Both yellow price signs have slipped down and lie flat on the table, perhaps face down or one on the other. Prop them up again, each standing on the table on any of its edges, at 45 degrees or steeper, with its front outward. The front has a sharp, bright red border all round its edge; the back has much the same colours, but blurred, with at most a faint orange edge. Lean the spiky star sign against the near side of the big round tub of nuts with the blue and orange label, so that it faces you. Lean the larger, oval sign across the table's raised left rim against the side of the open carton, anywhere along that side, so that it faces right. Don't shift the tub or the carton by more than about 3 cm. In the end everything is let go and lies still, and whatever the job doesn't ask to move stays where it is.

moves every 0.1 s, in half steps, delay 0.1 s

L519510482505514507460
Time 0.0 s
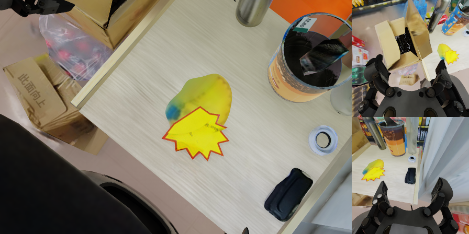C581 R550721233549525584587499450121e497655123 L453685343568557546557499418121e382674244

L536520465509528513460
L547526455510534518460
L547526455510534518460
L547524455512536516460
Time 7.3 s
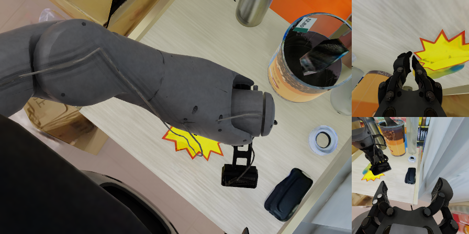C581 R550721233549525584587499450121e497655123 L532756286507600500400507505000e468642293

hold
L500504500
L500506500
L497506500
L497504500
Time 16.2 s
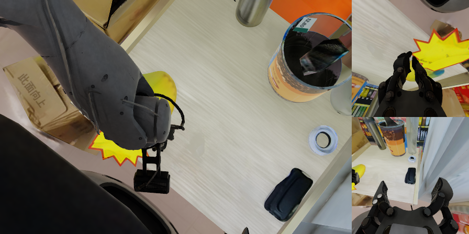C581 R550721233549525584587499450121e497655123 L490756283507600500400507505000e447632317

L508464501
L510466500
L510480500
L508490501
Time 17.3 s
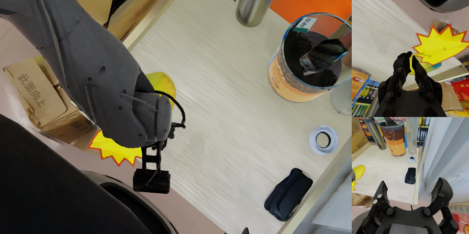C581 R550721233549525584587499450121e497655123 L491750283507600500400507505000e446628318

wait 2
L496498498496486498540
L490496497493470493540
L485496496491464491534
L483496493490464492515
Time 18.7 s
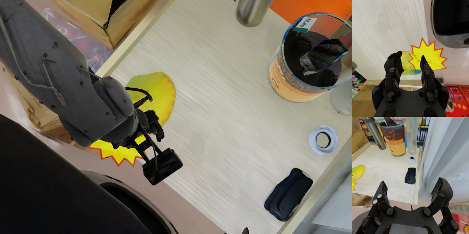C581 R550721233549525584587499450121e497655123 L486747282525597496422518440043e423635323

L484496492490464492500
L485496493490464492500
L486496490490464492500
L484496492491464491500
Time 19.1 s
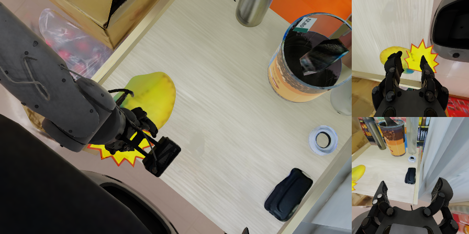C581 R550721233549525584587499450121e497655123 L484746282531595498442517421043e414638323

L484496492491466491500e449522487
L484496492490466492500e450522484
L487496492490464492500
L487496492490464492500
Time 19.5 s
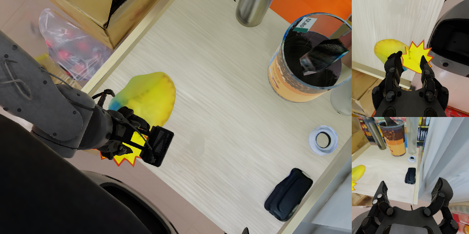C581 R550721233549525584587499450121e497655123 L481745281537593501465515408043e405642320

L486496490490464492500
L484496492491464491500
L484496492491464491500
L484496492490464492500
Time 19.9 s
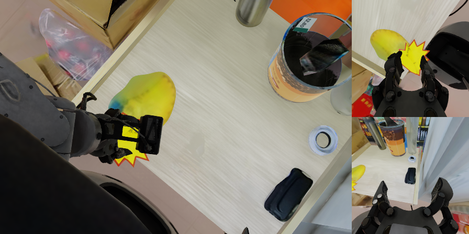C581 R550721233549525584587499450121e497655123 L479744281542590507492511401043e398645317

L487496492490464492500
L487496492491464491500e456524469
L486496490491466491500e453526465
L484498492489464491500
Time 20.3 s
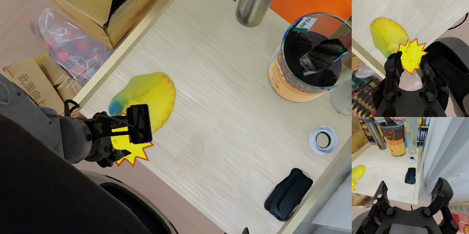C581 R550721233549525584587499450121e497655123 L476743280545588513519505402043e391649313

L484500492486466490500
L483502493485468489500
L480504492482470485500
L478506493480472485500e443502457
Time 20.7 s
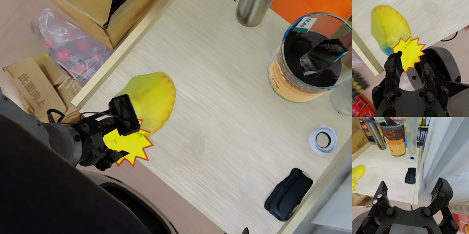C581 R550721233549525584587499450121e497655123 L474742279550585515542492409043e383652306

L477508495480472485500e444500456
L476510497480470485500
L475512496480472485500
L476510497481472487500
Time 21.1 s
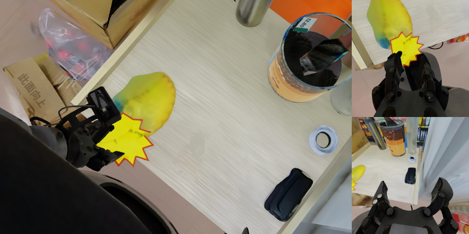C581 R550721233549525584587499450121e497655123 L471743277558581513556473422043e373652299

L475510496481472487500
L477510495480472485500
L473512497480472485500
L473510497480472485500
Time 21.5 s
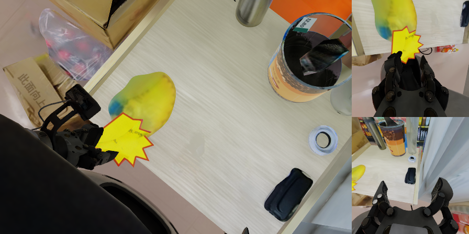C581 R550721233549525584587499450121e497655123 L468744276564575514566454440043e368650294

L472510495481472487500
L475510496481472487500
L477510495481474487500
L477510495480474485500
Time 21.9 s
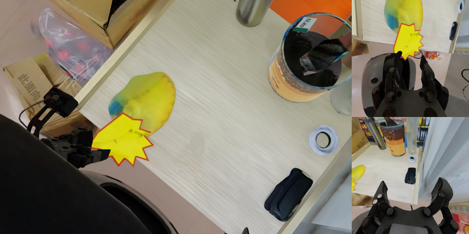C581 R550721233549525584587499450121e497655123 L464745276570569517570439462043e364650290

L475510493480472485500e483504468
L474512494481472487500e484504467
L475510493480472485500
L475510493480472485500
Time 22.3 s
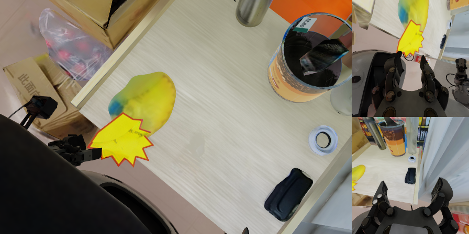C581 R550721233549525584587499450121e497655123 L460746275575563521566426486043e361650284

L478520493480472485500
L480530492481474487500
L481544494481474487500
L484554494481474487500
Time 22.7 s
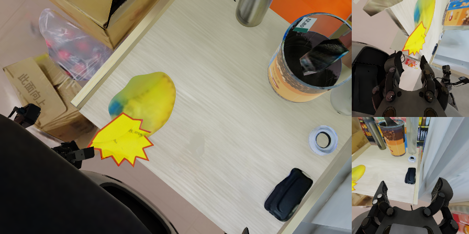C581 R550721233549525584587499450121e497655123 L456750274577557527557418510043e361653279

L504540502488486494500
L526518509
L540502518
L542500517e512516489
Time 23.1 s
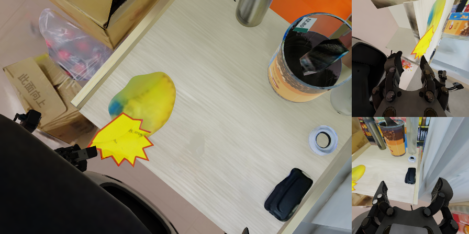C581 R550721233549525584587499450121e497655123 L458757274577556530552417521043e364659275

L542502517e512516489
L539502517
L522498511
L509490506
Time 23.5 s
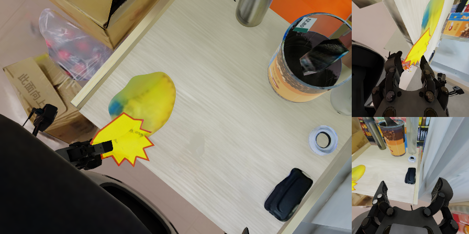C581 R550721233549525584587499450121e497655123 L466757277577556530552417521043e367661274

L503480500
L503470500
L503466500
L503466500
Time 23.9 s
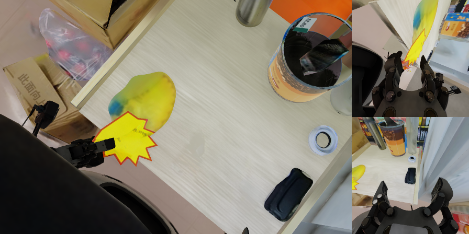C581 R550721233549525584587499450121e497655123 L467752278577556530552417521043e365660276

L501466502
L501466502
L500480500
L500494500
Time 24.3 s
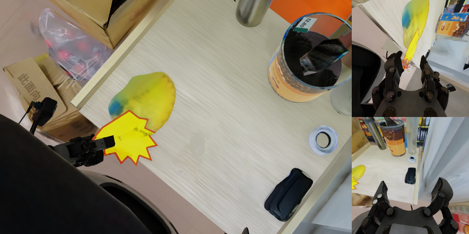C581 R550721233549525584587499450121e497655123 L468746278577556530552417521043e363657277

hold
hold
L498500501500500500460
L498498501500500500460
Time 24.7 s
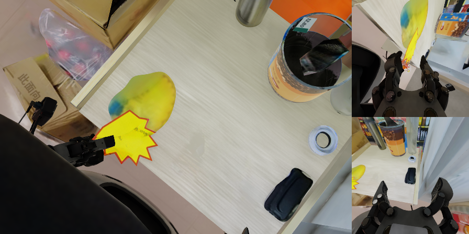C581 R550721233549525584587499450121e497655123 L468745278577556530552417521037e363656278

L502492503501500502469
L507486503500500500488
L510472508
L512462511
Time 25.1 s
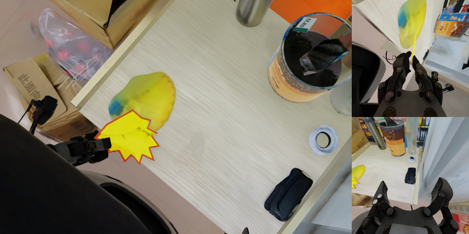C581 R550721233549525584587499450121e497655123 L469743279577556530552417521002e363656278

L519448513
L522440514
L515460511
L506486505
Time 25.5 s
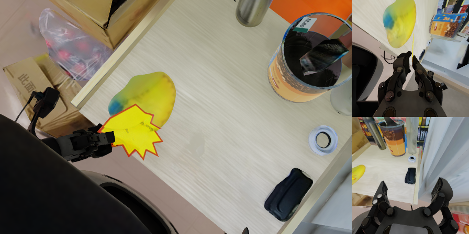C581 R550721233549525584587499450121e497655123 L472734281577556530552417521002e361652281

hold
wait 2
L516498506510512500499
L533496509518526502499
L541492510522530499499
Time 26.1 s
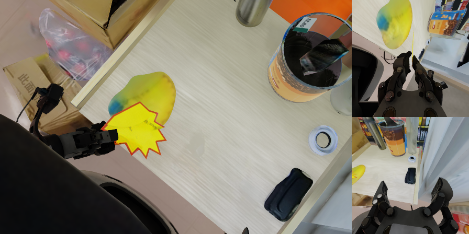C581 R550721233549525584587499450121e497655123 L474733282579555527553417514002e362652283

L541492510522530499499
L540494511523532501499
L542492512522532499499
L541494513522530499499
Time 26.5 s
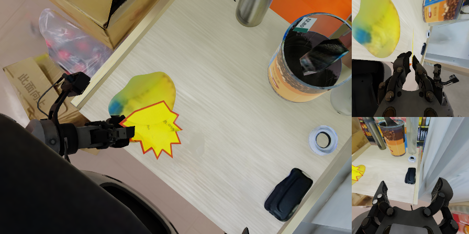C581 R550721233549525584587499450121e497655123 L483732283584552517554416489002e366654287

L540494511522530499499
L541492510522532499499
L541494510522532499499
L542494512523530498499e525512514
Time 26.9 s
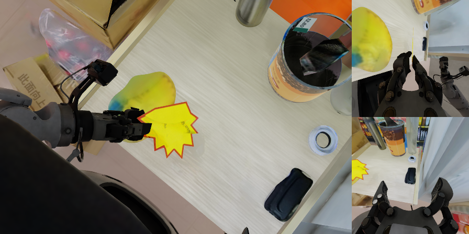C581 R550721233549525584587499450121e497655123 L491730285587550505548420464002e370655292

L542492512523530498499e526512513
L544490513522530499499
L542490514522530499499
L542492512522532499499
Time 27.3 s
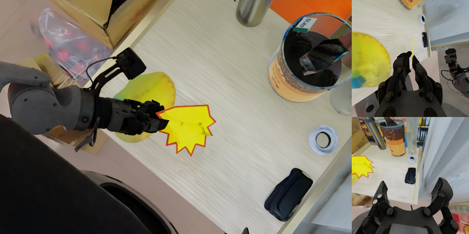C581 R550721233549525584587499450121e497655123 L499729287586550493538427442002e376657296

L541494510522530499499
L542492512523530498499
L543494509522532499499
L542494512522532499499
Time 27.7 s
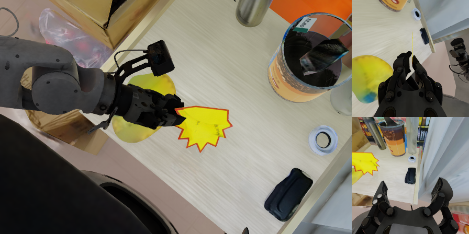C581 R550721233549525584587499450121e497655123 L507728289584552482522438425002e384658301

L542492512522530499499
L542494512522530499499
L541494510522532499499
L541494513523530501499e551506513
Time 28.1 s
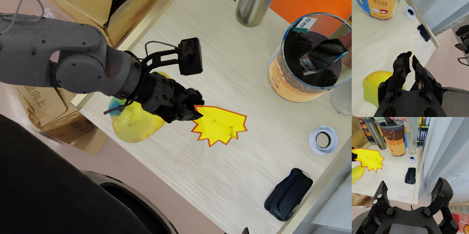C581 R550721233549525584587499450121e497655123 L515727291578555471503450413002e393658306

L542494512524530500499e554506511
L545490512523530498499
L544492513522530499499
L542494512522532499499
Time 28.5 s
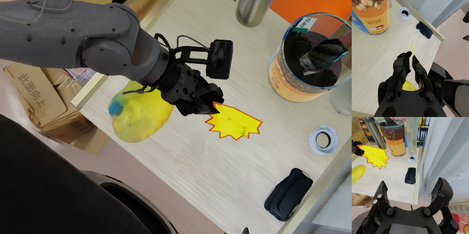C581 R550721233549525584587499450121e497655123 L523726292571561464483465408001e404659309

L542494512522532499499
L541494513523530501499
L541496513523530501499
L542494512522530499499
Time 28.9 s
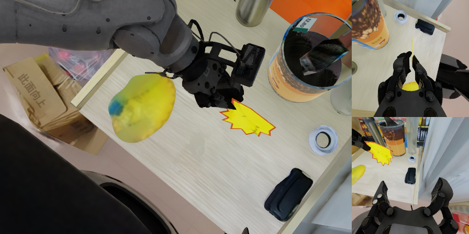C581 R550721233549525584587499450121e497655123 L531725294562567458462479410001e418656312

L541496513522530499499
L538500512522528499499
L535504515520526501499
L526510513511516502499
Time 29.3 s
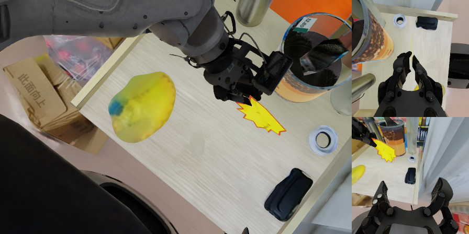C581 R550721233549525584587499450121e497655123 L538725297553573456443492418001e431653312

L519514513
L511516512
L507514510
L505510507
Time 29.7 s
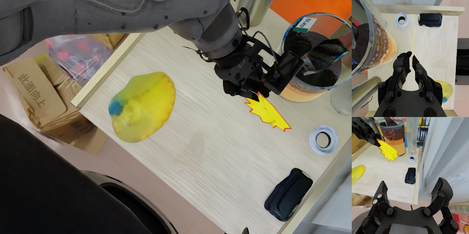C581 R550721233549525584587499450121e497655123 L542727299550575456440494421001e438651311

L503510505
L505510504e515486504
L505510504e515484504
L503512508
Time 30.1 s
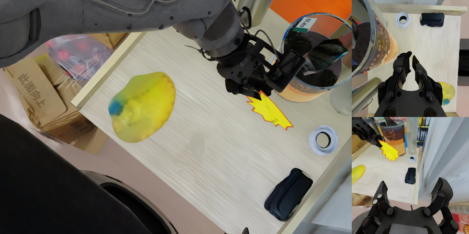C581 R550721233549525584587499450121e497655123 L543729300550574456440494420001e441650310

L501506504
hold
hold
hold
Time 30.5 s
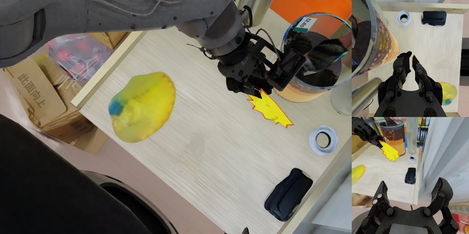C581 R550721233549525584587499450121e497655123 L543729301550575456440494420001e442649310

L499502498500500500514
L499502498500500500514
L500502500500500500511
hold
hold
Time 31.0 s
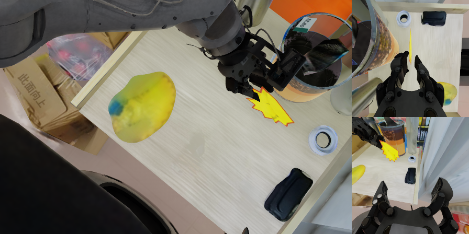C581 R550721233549525584587499450121e497655123 L543729301550575456440494420014e442649310

hold
hold
L505500507510490493500
L512500516518480487500
L509502513515482487500
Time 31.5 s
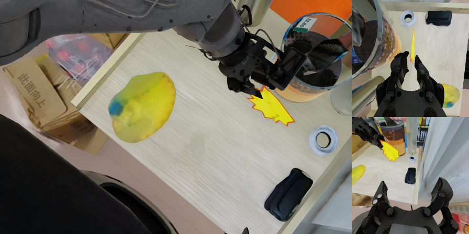C581 R550721233549525584587499450121e497655123 L545730303555575464444501417014e440650311

L511504512515484487500
L502496510509490491500
L492490503
L485478513
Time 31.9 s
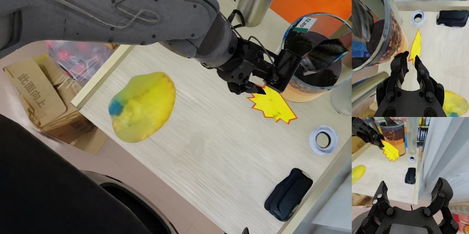C581 R550721233549525584587499450121e497655123 L546730305563573475452512413014e433652312

L477468516
L472454512
L466446504
L468440493
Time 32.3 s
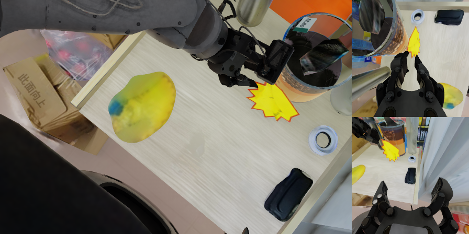C581 R550721233549525584587499450121e497655123 L541723307563574475453511413014e427650315

L471438486
L485460489
L496484498
hold
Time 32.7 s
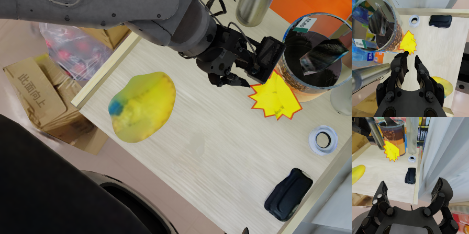C581 R550721233549525584587499450121e497655123 L536715305563573475452511413014e420647318

hold
hold
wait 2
L481514501512510504486
L461530503522520507486
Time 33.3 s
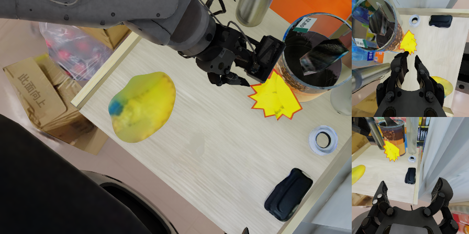C581 R550721233549525584587499450121e497655123 L536715306563574476452513413010e419647318

L450538501525524507494
L448538502526522506500
L448538500527522508500
L448538500527524508500
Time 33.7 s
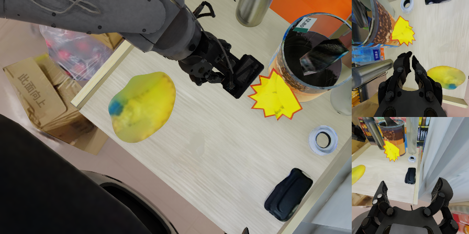C581 R550721233549525584587499450121e497655123 L526722307556581481438525426000e416645320

L450538499527524508500
L448538500526524506500
L448538500525524507500
L447538501526522509500
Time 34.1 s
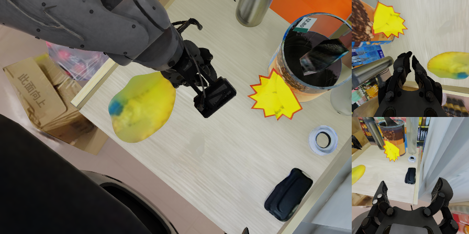C581 R550721233549525584587499450121e497655123 L516729307550586489426536443000e412643320

L448538500527524508500e480506497
L448538500527524508500e479506495
L447540498525522507500
L446540496525524507500
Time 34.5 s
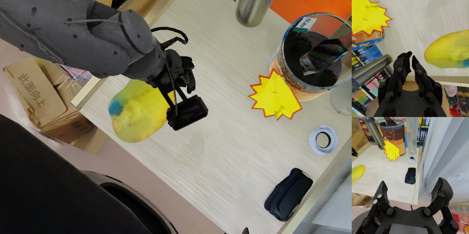C581 R550721233549525584587499450121e497655123 L506736309545589499416541465000e408643320

L446540496526524509500
L446540496526522509500
L452538497523520508500
L456534497519518506500
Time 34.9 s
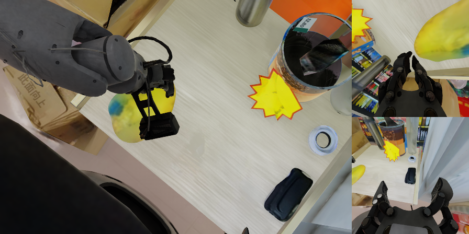C581 R550721233549525584587499450121e497655123 L497743309541591510410542487000e406643320

L466526497515516504500
L478516496508508504500
L483512497507506503500
L482514498510508503500
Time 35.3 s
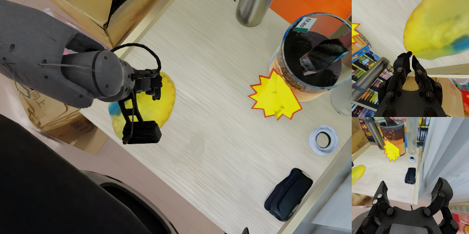C581 R550721233549525584587499450121e497655123 L491747309540591515409540499000e405643320

L479516498508508504500
L483512497507506503500
L486510498506506501500
L487510495504506502500
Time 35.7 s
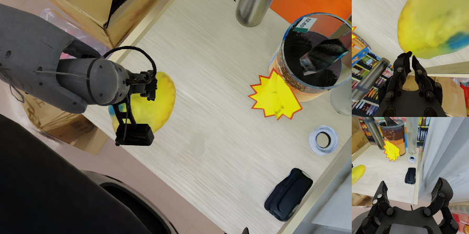C581 R550721233549525584587499450121e497655123 L488749310539590519408539505000e404644319

L488510496504504502500
L488510496504504502500
L490510497504504502500
L493506497
